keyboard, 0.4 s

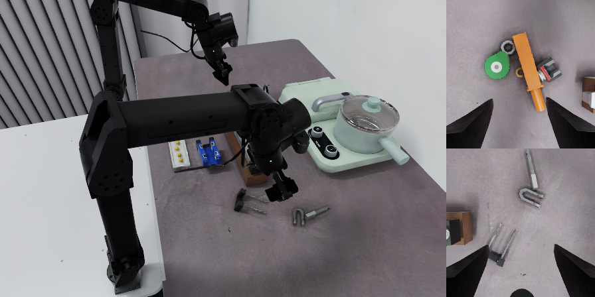R 111 548 423, 25 97 6, 27 -1 -96, 73. L -5 560 885, 29 95 11, 30 2 -95, 60. Camera 687, -1 71 70, 100 1 0

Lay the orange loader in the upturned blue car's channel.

R> x1 L> d39 f52 w2 i9 q11 l19 x19
